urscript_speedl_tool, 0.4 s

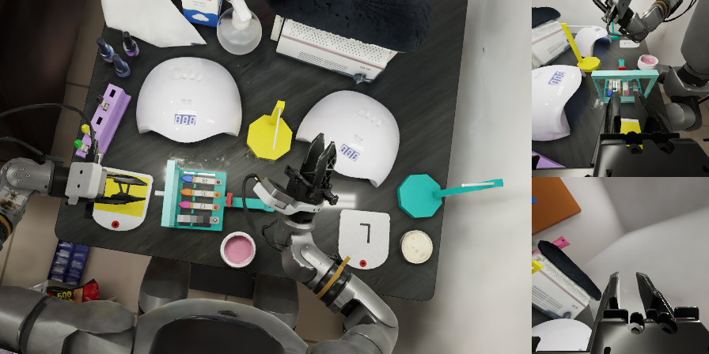R 163 654 137, 21 -57 80, 39 -70 -60, 24. L -126 753 73, 93 37 -7, -7 0 -100, 18. Camera 859, 11 99 13, 99 -11 0

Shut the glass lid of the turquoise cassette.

speedl(in_tool([-0.050, 0.018, 0.014, -0.11, -0.31, 0.13]), a=5) # right
rq_move(177) # right
speedl(in_tool([0.000, 0.000, 0.000, 0.00, 0.00, 0.00]), a=5) # left
rq_move(196) # left
